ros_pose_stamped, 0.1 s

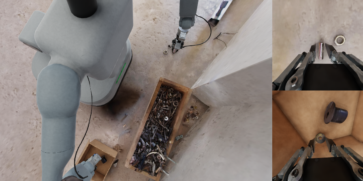R 88 -680 30, -6 -25 -97, 94 -34 3, 36. L 336 401 14, 8 -26 -96, -98 -17 -3, 30. Camera 237 -201 1121, -6 14 -99, 92 39 0
right_pose: {position: {x: 0.0882, y: -0.6795, z: 0.0304}, orientation: {x: 0.814, y: 0.567, z: -0.097, w: 0.086}}
right_gripper: {position: 0.0357}
left_pose: {position: {x: 0.3364, y: 0.4005, z: 0.0138}, orientation: {x: 0.756, y: -0.640, z: 0.113, w: 0.073}}
left_gripper: {position: 0.0302}

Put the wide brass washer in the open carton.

right_pose: {position: {x: 0.0880, y: -0.6798, z: 0.0304}, orientation: {x: 0.814, y: 0.567, z: -0.098, w: 0.086}}
right_gripper: {position: 0.0227}
left_pose: {position: {x: 0.3362, y: 0.4004, z: 0.0136}, orientation: {x: 0.757, y: -0.639, z: 0.112, w: 0.074}}
left_gripper: {position: 0.0309}
